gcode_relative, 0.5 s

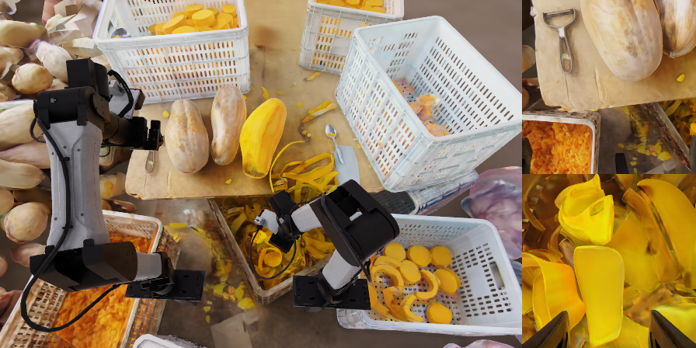R 169 -90 303, 8 19 -98, 90 -44 -1, 51. L 276 274 672, 44 -2 -90, -1 -100 1, 98. Camera -126 -32 1214, 51 1 -86, 5 -100 1

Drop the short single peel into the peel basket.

T1 G91 G1 X-2.3 Y-1.2 Z-0.6 A-0.4 B0.3 C-0.3 S51.1
